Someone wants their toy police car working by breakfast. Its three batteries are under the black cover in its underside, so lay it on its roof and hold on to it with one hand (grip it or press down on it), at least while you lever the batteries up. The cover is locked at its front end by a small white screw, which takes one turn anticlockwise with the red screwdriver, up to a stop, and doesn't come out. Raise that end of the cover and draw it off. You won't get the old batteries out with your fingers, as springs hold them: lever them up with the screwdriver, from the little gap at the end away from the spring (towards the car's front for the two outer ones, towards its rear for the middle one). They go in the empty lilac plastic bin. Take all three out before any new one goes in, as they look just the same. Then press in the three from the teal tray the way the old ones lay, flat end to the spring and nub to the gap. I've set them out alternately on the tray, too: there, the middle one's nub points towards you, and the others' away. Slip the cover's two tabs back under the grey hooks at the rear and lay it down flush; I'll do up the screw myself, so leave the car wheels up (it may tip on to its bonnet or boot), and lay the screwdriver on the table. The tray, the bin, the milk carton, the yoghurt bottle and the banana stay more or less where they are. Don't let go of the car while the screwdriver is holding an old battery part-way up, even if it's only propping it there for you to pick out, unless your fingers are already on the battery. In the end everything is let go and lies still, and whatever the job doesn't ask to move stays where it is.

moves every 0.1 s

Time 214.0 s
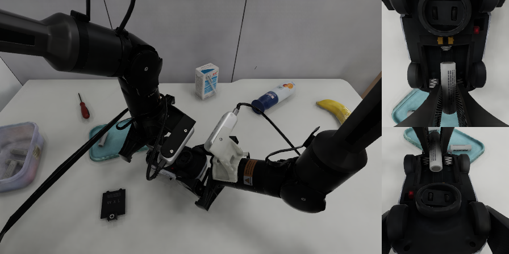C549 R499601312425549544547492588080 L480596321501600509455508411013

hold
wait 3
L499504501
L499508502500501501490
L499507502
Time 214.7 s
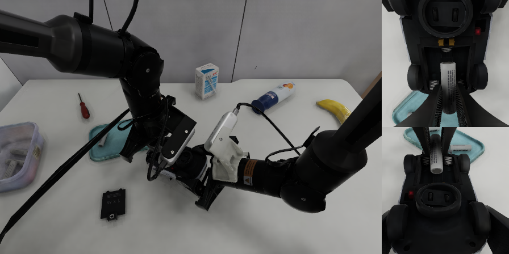C549 R499601312425549544547492588080 L480597321500600509454508411013

L499504501
hold
hold
L500504500
L501507500
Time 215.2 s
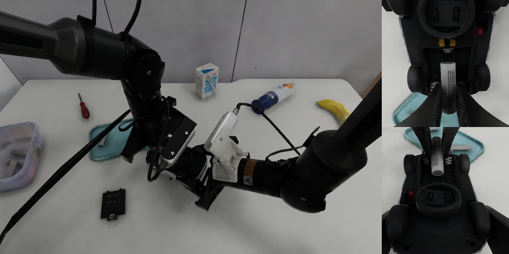C549 R499601312425549544547492588080 L481598322501600509454508412013

L501509500
L501511499
L500508498
L499506497
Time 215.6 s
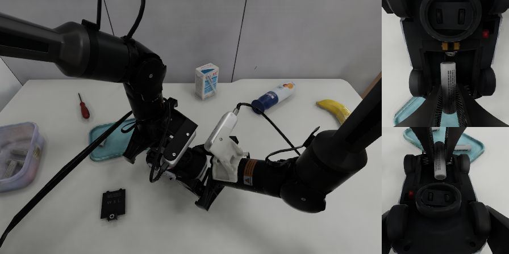C549 R499601312425549544547492588080 L481599322501600510453509412013

L499506497
L499506497
L499506497
L499506497
L499506497
L499505498
hold
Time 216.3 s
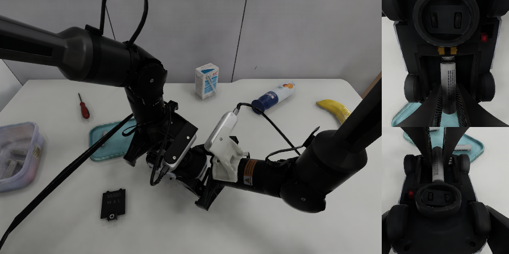C549 R499601312425549544547492588080 L481601322501600509453509412013

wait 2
L502500498499499499490
L504500497498500498490
L507500496498500496490
L509500495497500496490
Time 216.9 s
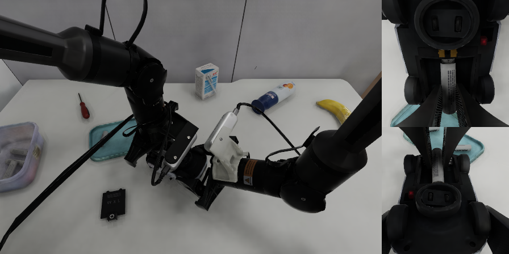C549 R499601312425549544547492588080 L482601321502600508454508412013

L510500494497501495490
L513500493497501494490
L512500494498501495490
L511499494498501496490
